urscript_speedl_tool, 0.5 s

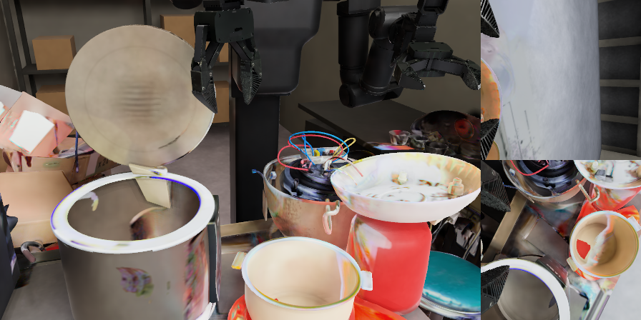R -17 189 692, 7 100 2, -75 6 -66, 70. L 380 169 719, 1 30 -95, -100 0 -1, 95. Camera 546, 0 38 93, 100 0 0

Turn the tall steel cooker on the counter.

speedl(in_tool([-0.003, 0.045, 0.093, -0.17, -0.12, 0.24]), a=5) # right
rq_move(66) # right
speedl(in_tool([0.000, 0.000, 0.000, 0.00, 0.00, 0.00]), a=5) # left
rq_move(0) # left
